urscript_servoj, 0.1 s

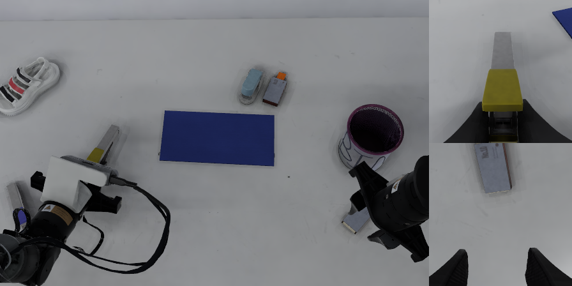R joints 12 80 -51 9 58 63, 241 -212 117, 10 16 -98, -82 -54 -18, 37. L joints -12 105 -22 8 -49 -5, 361 205 34, 83 -26 -50, -30 -95 -2, 18. Camera 1 8 868, 44 0 -90, -1 -100 0
servoj([0.2105, 1.3889, -0.8847, 0.1640, 1.0182, 1.0917]) # right
rq_move(147) # right
servoj([-0.2070, 1.8268, -0.3857, 0.1440, -0.8506, -0.0849]) # left
rq_move(203) # left

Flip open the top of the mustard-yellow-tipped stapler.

servoj([0.2746, 1.4492, -0.9362, 0.2808, 0.9210, 1.0898]) # right
rq_move(144) # right
servoj([-0.2804, 1.8152, -0.4074, 0.1377, -0.8920, -0.0125]) # left
rq_move(244) # left
